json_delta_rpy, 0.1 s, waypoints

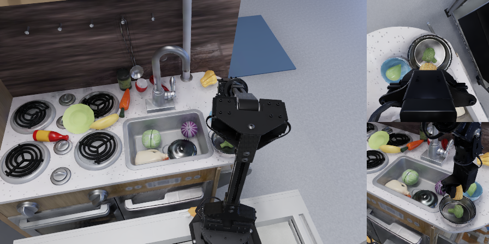R 270 -76 88, 2 -3 -100, -87 48 -3, 30. Camera -181 122 711, 61 -11 -79, -18 -98 0

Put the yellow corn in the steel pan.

{"arm": {"position": {"x": -0.5, "y": 0.0, "z": -36.0}, "rotation": {"roll": 2.1, "pitch": 0.5, "yaw": 1.9}, "grip": 0.44}}
